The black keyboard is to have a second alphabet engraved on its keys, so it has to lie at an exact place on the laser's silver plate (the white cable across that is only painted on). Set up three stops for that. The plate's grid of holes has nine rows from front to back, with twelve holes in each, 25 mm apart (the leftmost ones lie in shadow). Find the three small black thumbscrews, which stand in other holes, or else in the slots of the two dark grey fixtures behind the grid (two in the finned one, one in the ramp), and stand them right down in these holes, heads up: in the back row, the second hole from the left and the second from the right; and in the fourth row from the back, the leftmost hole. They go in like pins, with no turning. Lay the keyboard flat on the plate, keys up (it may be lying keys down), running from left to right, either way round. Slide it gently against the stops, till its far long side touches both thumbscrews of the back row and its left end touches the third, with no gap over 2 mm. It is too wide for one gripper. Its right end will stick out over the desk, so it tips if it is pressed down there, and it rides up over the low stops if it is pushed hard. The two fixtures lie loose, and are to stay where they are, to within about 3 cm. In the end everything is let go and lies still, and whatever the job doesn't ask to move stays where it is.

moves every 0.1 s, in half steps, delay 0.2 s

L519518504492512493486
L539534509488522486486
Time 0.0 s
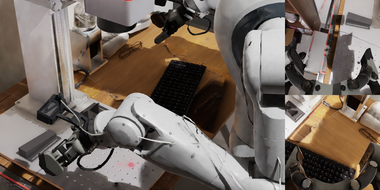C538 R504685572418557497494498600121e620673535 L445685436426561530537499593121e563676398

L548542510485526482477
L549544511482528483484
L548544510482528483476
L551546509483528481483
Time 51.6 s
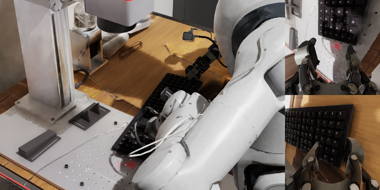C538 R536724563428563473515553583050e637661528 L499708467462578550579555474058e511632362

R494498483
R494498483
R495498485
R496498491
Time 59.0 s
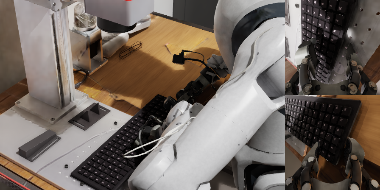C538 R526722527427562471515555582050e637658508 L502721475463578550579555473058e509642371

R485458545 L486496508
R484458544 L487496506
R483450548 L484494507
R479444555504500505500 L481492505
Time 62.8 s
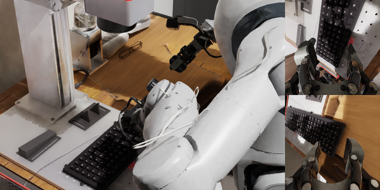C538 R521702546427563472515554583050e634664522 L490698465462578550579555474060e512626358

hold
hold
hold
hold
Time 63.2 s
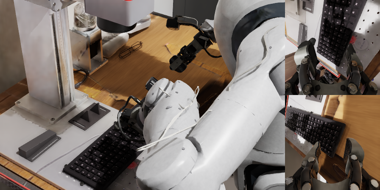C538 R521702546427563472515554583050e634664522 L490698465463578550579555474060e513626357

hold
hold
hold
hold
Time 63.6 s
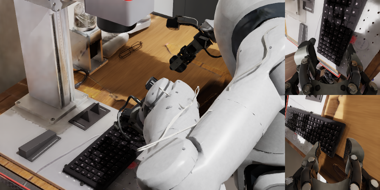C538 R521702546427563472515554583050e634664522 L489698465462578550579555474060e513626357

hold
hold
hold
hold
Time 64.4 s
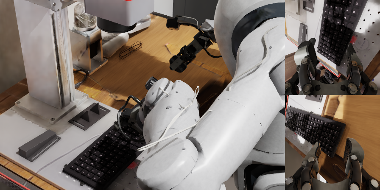C538 R521702546427563472515554583050e634664522 L489698465462578550579555474060e513626357

done
